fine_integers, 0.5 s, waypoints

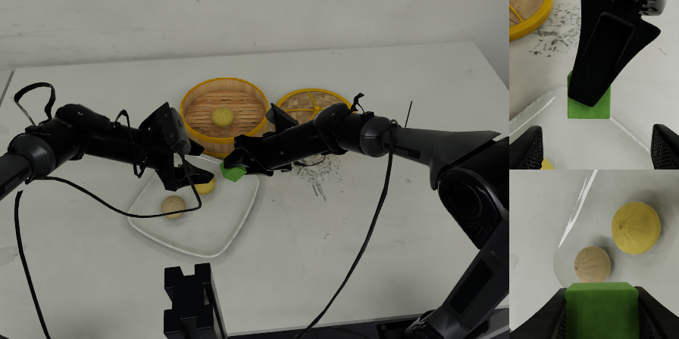R 328 -5 135, 21 75 -62, 11 -65 -75, 31. L 308 58 176, 14 -77 -63, -97 -22 6, 60. Camera -114 4 721, 59 -6 -81, -10 -99 0
32782,-545,13540,-22629,-85,-3016,3080,30769,5802,17581,19014,-14810,8530,6030

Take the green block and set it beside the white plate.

32098,957,14318,-21941,239,-2882,10,30769,5822,17577,19014,-14810,8530,5990
